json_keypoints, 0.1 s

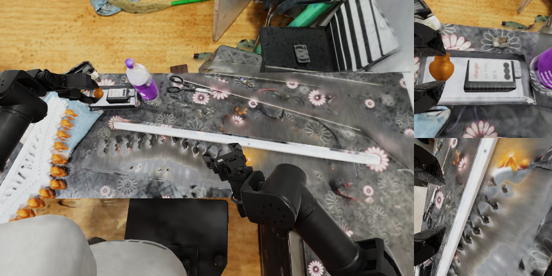R 351 -195 143, 52 21 -83, -38 92 0, 67. L 594 319 42, 30 -22 -93, -95 -8 -30, 39. Camera 194 -162 854, 26 1 -96, 4 -100 0
{"right": {"points": [289.0, -220.6, 242.9, 367.6, -235.4, 143.4, 334.1, -154.9, 143.1]}, "left": {"points": [557.2, 345.2, 152.8, 565.7, 316.7, 32.9, 621.9, 321.2, 50.3]}}

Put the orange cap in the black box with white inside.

{"right": {"points": [288.9, -220.5, 242.9, 367.8, -235.8, 143.4, 333.9, -154.4, 143.1]}, "left": {"points": [557.3, 344.8, 147.0, 584.1, 318.1, 32.6, 603.2, 319.6, 38.5]}}
